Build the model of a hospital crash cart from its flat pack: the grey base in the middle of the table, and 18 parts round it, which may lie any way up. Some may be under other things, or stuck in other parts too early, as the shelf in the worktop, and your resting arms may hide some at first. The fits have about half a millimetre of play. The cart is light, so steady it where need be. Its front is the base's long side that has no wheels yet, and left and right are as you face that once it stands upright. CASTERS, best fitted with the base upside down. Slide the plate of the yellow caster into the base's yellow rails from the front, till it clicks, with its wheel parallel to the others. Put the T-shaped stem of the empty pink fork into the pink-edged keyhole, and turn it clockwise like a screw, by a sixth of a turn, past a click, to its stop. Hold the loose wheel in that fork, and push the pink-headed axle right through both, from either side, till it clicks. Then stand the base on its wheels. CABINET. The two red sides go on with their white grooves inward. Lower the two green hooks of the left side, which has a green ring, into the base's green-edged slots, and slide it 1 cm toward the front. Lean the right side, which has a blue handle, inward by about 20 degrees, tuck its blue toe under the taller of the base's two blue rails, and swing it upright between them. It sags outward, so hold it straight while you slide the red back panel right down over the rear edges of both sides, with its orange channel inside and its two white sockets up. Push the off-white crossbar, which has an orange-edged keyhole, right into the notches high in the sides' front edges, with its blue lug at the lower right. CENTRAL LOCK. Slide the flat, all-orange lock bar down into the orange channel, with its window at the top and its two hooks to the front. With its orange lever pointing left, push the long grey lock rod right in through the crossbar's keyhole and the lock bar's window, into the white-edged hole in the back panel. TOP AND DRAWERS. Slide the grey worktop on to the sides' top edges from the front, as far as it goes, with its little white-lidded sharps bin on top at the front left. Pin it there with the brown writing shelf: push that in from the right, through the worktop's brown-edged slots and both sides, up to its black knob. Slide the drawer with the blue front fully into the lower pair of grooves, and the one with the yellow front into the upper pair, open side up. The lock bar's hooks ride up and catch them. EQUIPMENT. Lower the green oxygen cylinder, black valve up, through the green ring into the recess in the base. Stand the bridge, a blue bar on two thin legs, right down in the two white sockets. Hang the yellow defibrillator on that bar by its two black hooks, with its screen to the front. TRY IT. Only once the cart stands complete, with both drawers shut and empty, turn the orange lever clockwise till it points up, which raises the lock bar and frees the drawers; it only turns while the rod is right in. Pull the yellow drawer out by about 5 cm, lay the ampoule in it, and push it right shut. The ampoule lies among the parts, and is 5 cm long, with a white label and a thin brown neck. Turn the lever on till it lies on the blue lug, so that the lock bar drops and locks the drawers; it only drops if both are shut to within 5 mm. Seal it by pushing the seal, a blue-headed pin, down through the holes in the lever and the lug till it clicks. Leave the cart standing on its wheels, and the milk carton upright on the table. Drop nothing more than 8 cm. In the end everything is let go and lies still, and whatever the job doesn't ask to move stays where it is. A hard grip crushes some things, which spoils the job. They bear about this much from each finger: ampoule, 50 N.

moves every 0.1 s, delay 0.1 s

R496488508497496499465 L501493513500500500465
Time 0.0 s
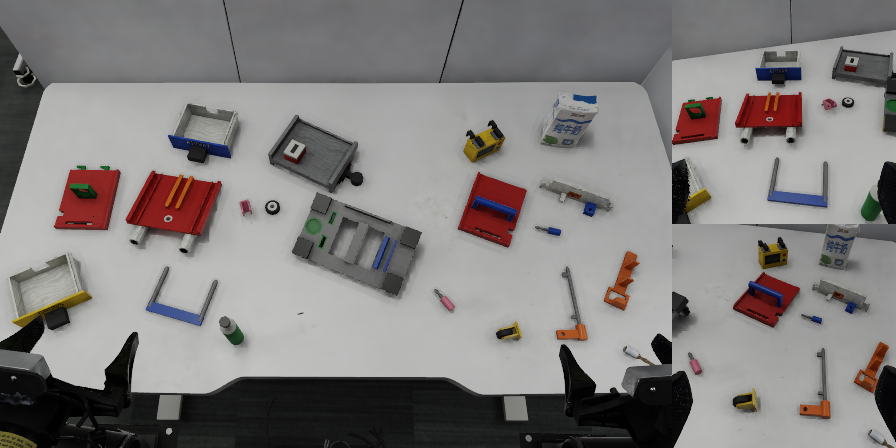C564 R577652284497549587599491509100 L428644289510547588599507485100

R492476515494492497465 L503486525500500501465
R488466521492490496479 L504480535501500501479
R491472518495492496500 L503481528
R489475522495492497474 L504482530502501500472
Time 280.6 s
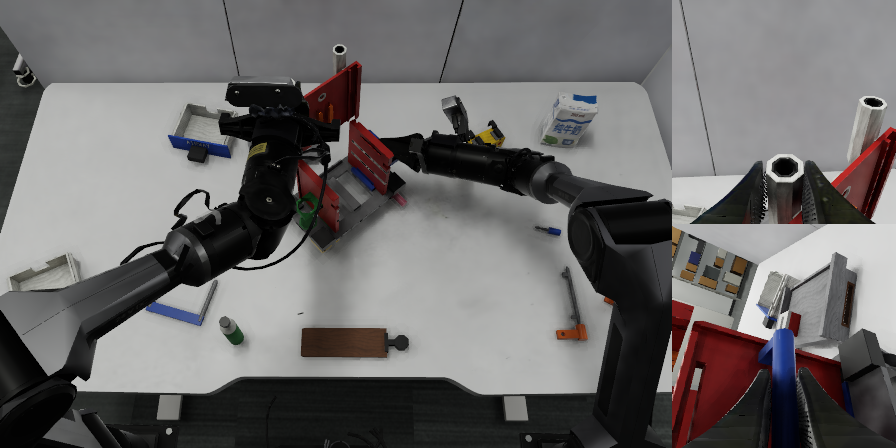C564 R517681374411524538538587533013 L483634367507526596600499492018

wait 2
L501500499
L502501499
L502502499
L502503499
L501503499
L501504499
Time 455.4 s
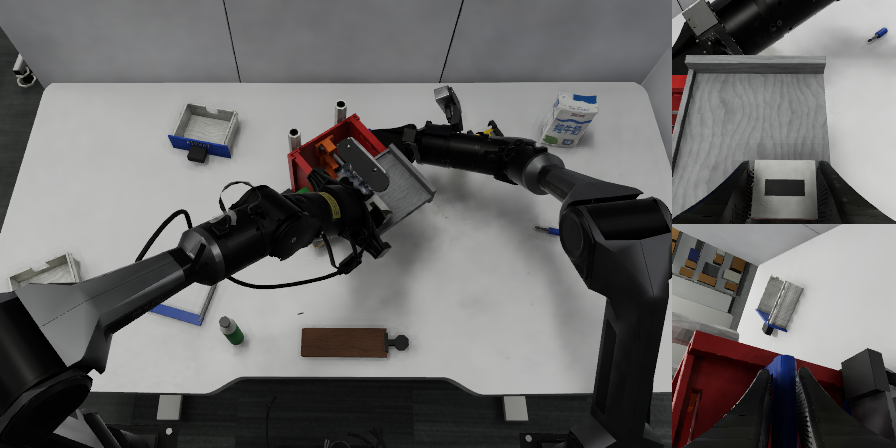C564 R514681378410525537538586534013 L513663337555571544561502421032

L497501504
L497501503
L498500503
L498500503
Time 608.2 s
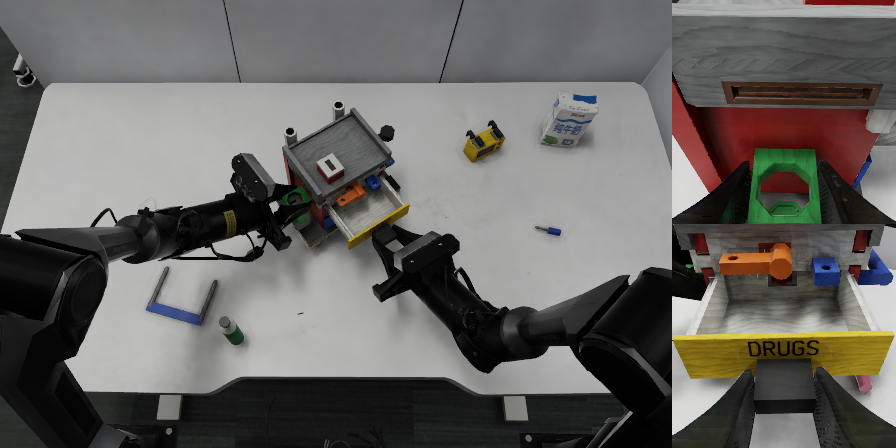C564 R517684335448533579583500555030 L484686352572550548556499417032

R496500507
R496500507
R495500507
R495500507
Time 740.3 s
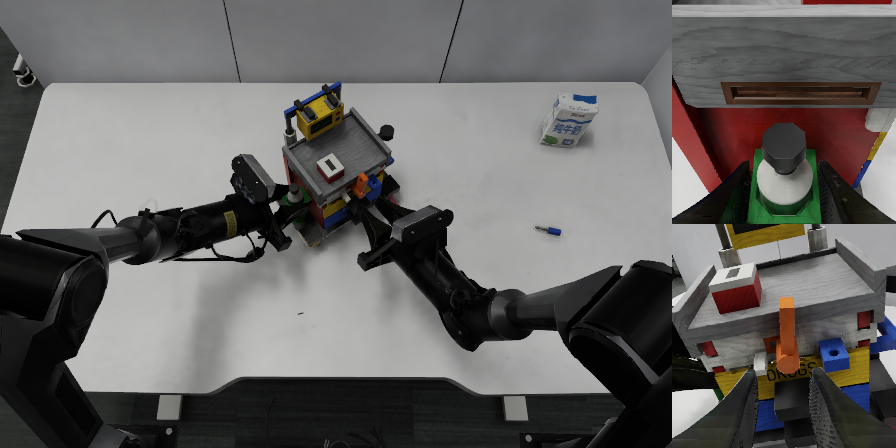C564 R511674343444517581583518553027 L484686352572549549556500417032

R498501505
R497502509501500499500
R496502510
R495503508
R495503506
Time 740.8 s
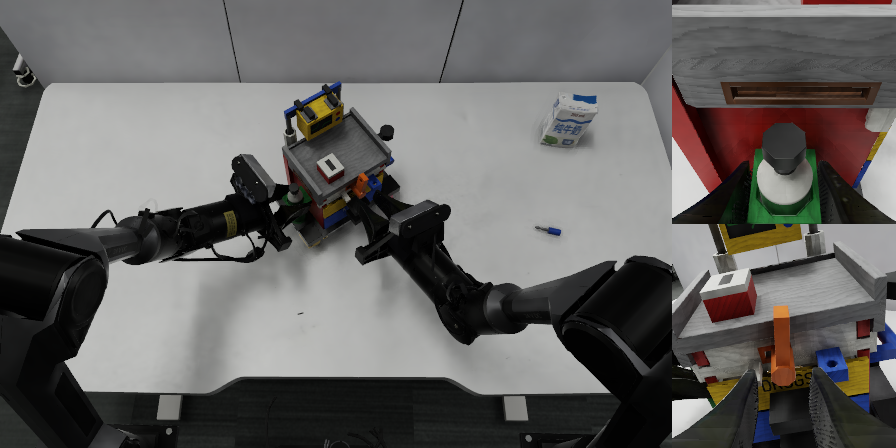C564 R510674345445516582583518553027 L484686352572549549556500417032

R496503504
R496504505
R496505505
R496505505
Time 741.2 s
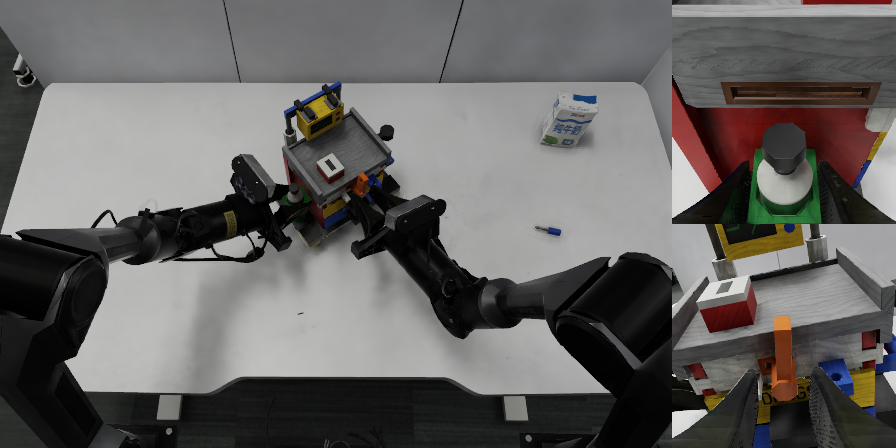C564 R508673347445514582583518553027 L484686352572549549556500417032

R498505502
R499505500
R500504499
R500504499
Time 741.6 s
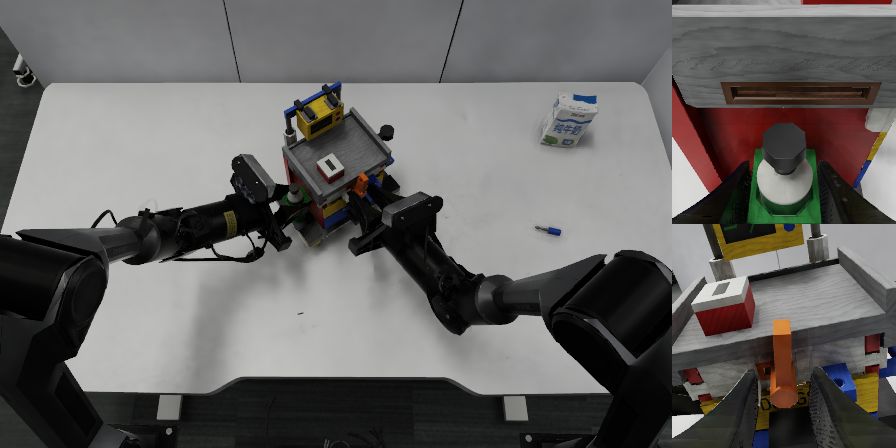C564 R508674349445515582583518553027 L484686352572549549556500417032

R500504499
R500503499
R500502500500500499484
R500501500500500499484
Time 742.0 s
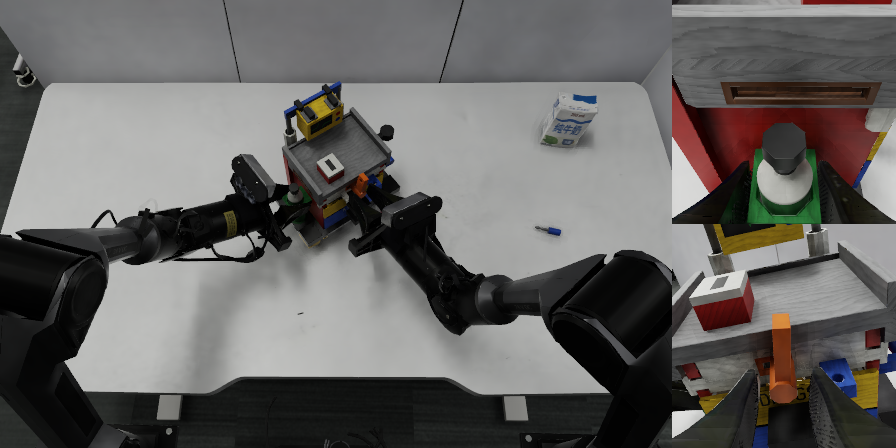C564 R508675348445516582583517553023 L484686352572549549556500417032

R500500500500500500491
hold
hold
hold
R500500500500501500507
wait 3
R500500500
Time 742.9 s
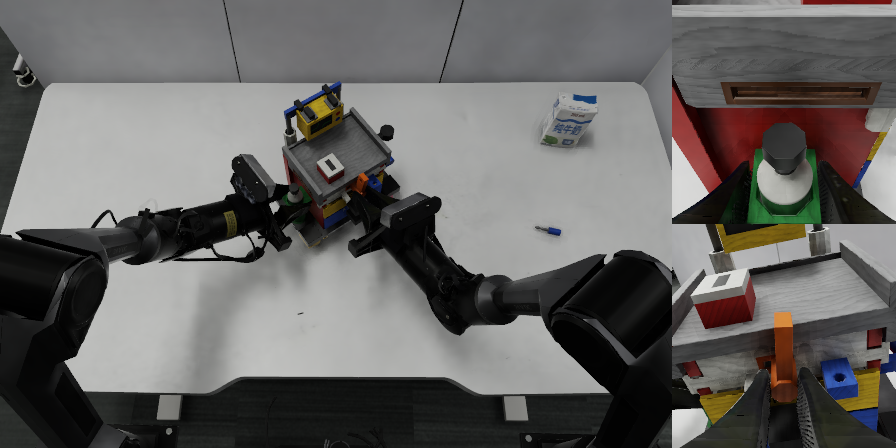C564 R507675348445516582583517553014 L484686352572549549556500417032

R500500501499500500500
R500500501496501504500
R499500501493501508500
R499500500490502512500
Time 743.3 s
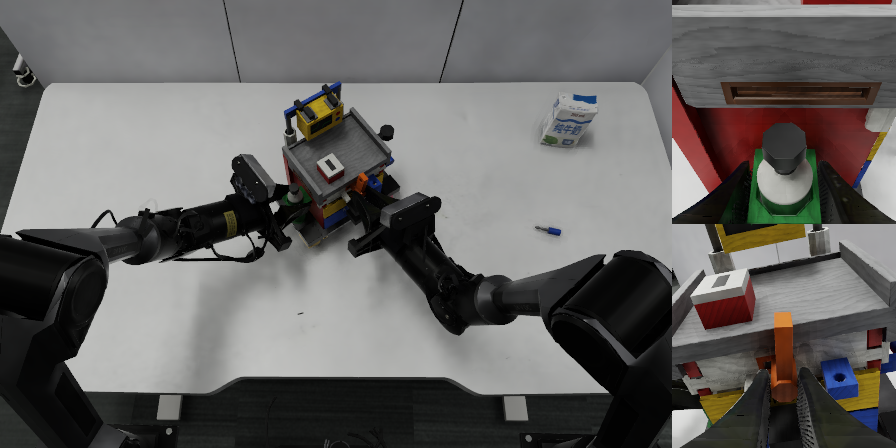C564 R507675348445516582583517553014 L484686352572549549556500417032

R499500500489502514500
R499500500487503516500
R499500500486503519500
R500500501485503520500
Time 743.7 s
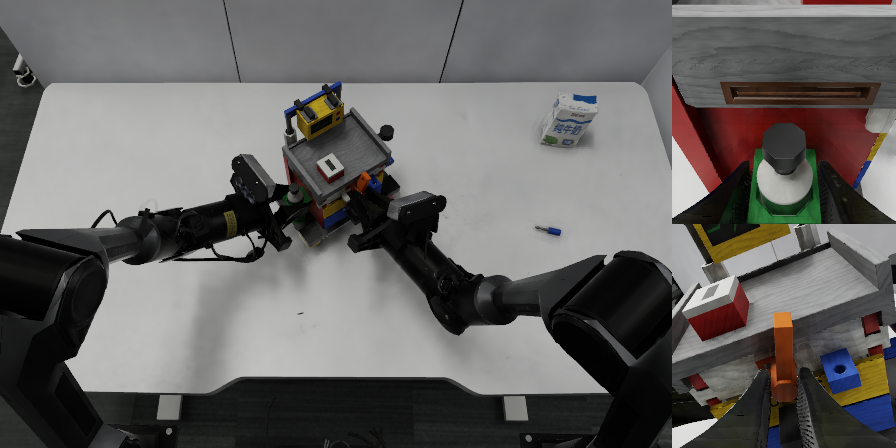C564 R507675348445516582581536547014 L484686352572549549557500418032

R500500501484504521500
R500500501484504521500
R500500501484504522500
R500500500484504522500
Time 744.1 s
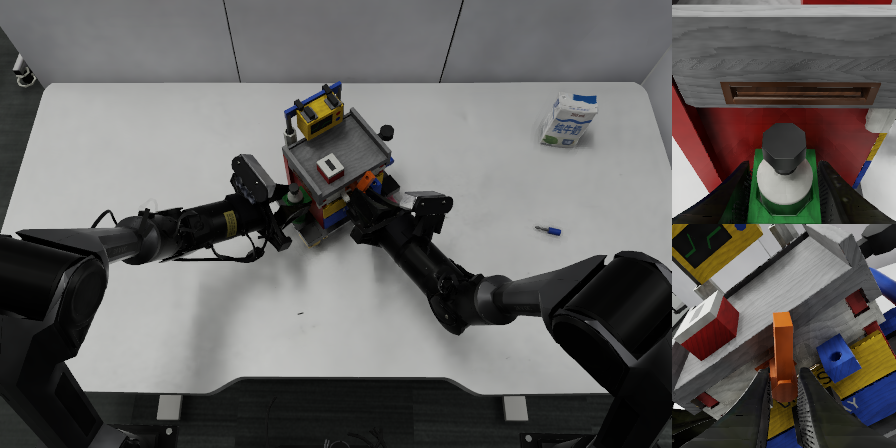C564 R507675348445517582573556538014 L484686352572549549557500418032

R500500501484504522500
R500500501484503521500
R500500501484503521500
R500500500484504521500
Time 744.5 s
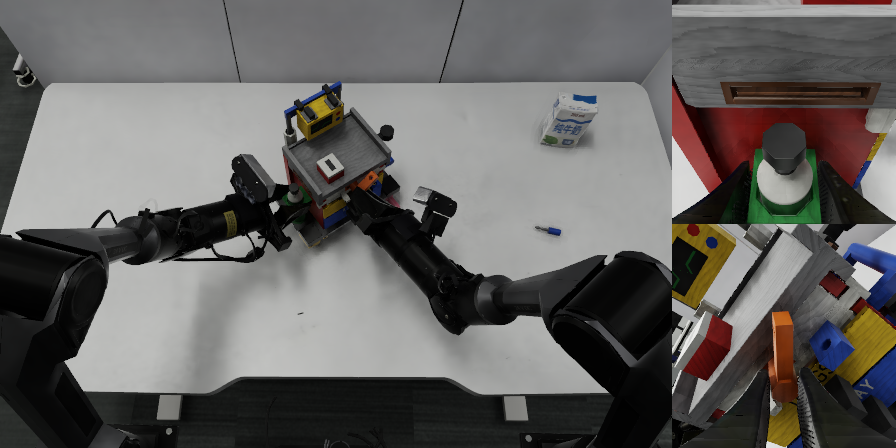C564 R507675348445517582557579522014 L484686352572549549557500418032

R501500501484504521500
R501500501484504521500
R500500501484503521500
R500500501484504521500
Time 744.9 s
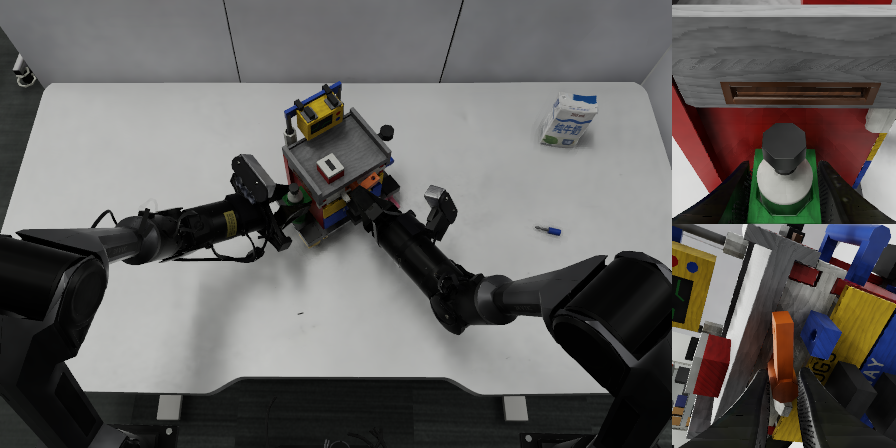C564 R507674348445517582537593506015 L484686352572549549557500418032

R501500501484504521500
R501500501484504521500
R500500501484503521500
R501501501489502515500
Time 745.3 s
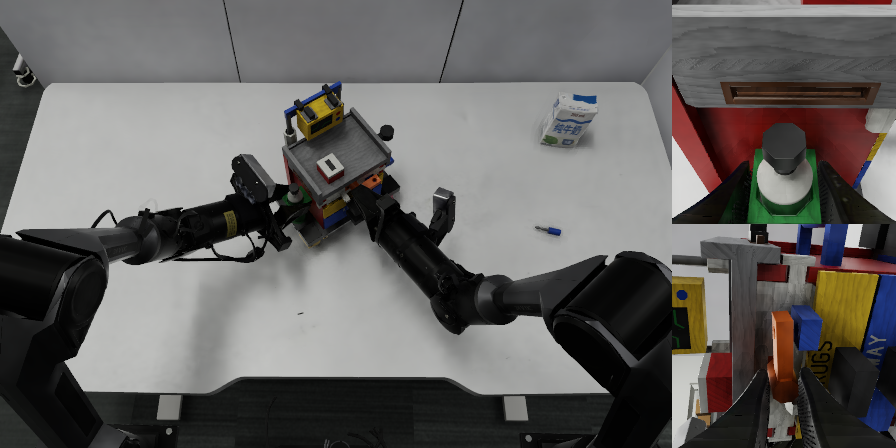C564 R507674348445517582515598490015 L484686352572549549557500418032

R501500501494501508500
R501500501497501504500
R501500501497501503500
R501500501498501503514
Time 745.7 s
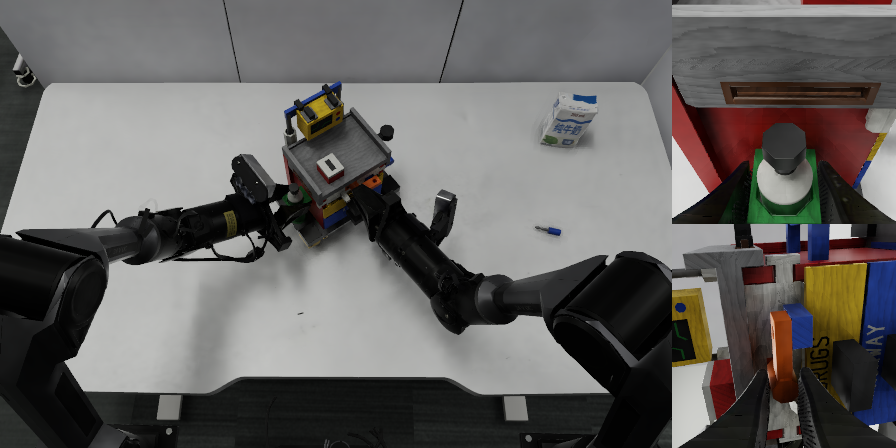C564 R507674348445517581508599485015 L484686352572549549557500418032

R501501501498500502508
R500500501
hold
hold
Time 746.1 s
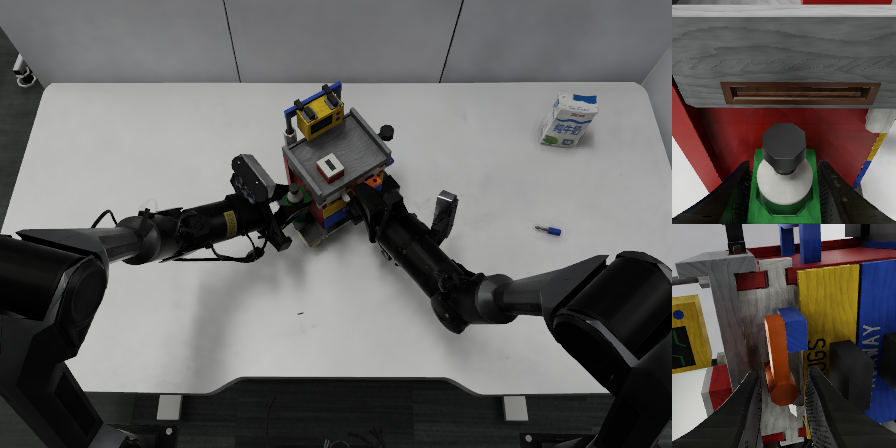C564 R507675348445518582505598482023 L484686352572549549557500417032

hold
hold
hold
hold
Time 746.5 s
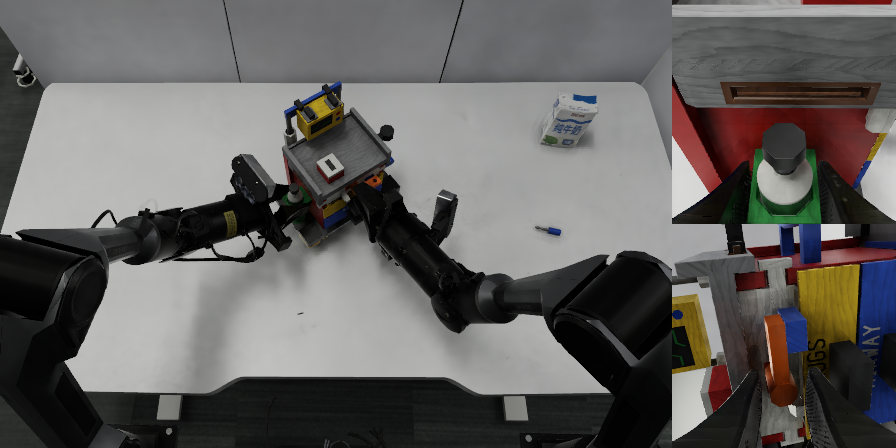C564 R507675349445518581505598482023 L484686352572549549557500417032

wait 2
R505498494
R509498488
R517500490498502499500
R523502494497504497500
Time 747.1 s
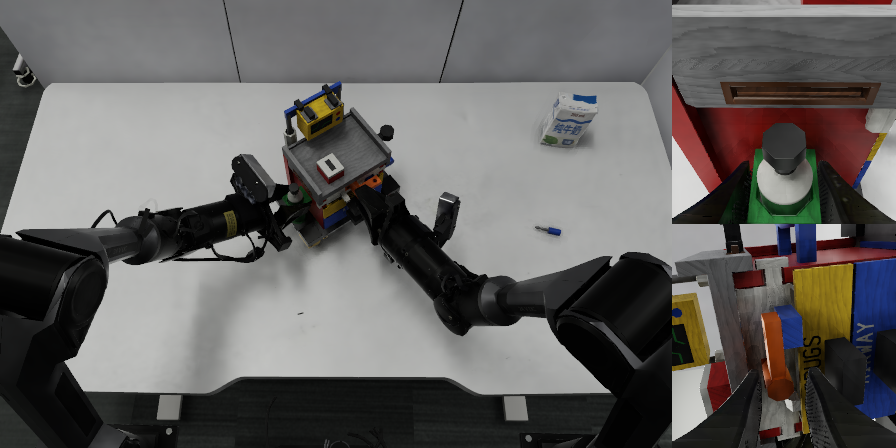C564 R508675348445519581505598481023 L484686352572549549557500417032

R526504502495506496500
R528509507492507495500
R531513510490508494500
R533515511489509493500
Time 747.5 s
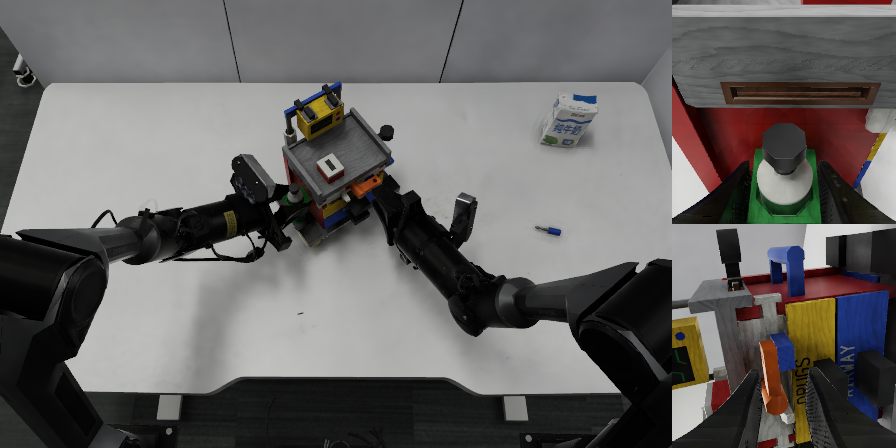C564 R516676348450525583508597476023 L484686352572549549557500417032

R537516511488510493504
R541517511486511493500
R532512508489509495500
R533510506489509495500
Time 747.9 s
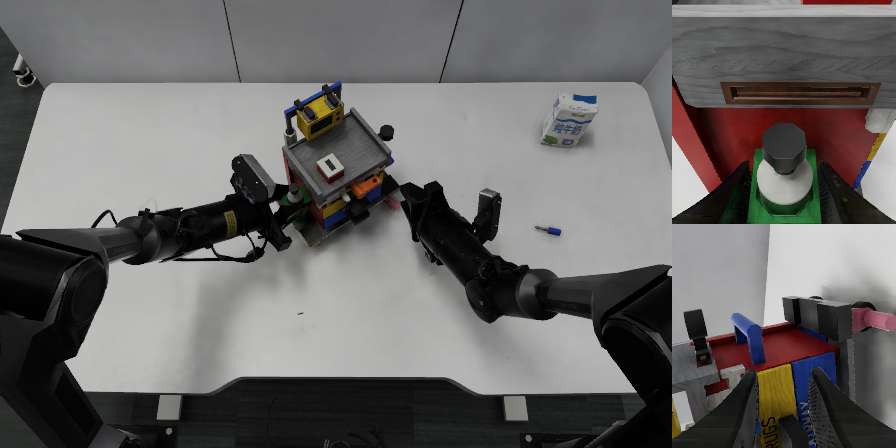C564 R527681351461540583513592462026 L484686352572549549557500417032

R536510505488509495500
R534509504489509496500
R536511502487509496500
R538511500485509496500
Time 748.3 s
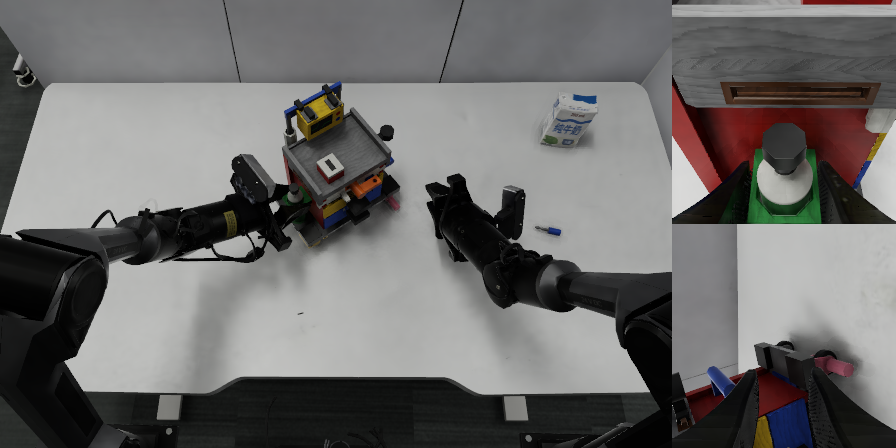C564 R538685353471552580513585450026 L484686352572549549557500417032

R532509499487508497500
R533510497486509498500
R536511496485509498500
R530508497488508499500
